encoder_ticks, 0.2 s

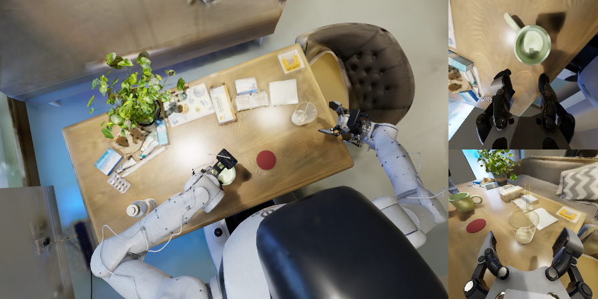R joints -107 -42 99 -69 -86 -54 -52, 333 -402 132, 70 70 -12, 70 -71 -2, 120. L joints 42 -47 -20 -129 42 11 -87, 260 106 166, 12 -12 -99, -90 -44 -5, 53. Camera 247 65 1136, 10 -4 -99, -37 -93 0
832,1574,3169,1268,1075,1436,1462,120,2526,1517,1816,582,2529,2168,1053,53

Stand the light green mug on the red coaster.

901,1624,3024,1375,1042,1490,1329,120,2447,1452,1936,623,2518,2195,1050,52
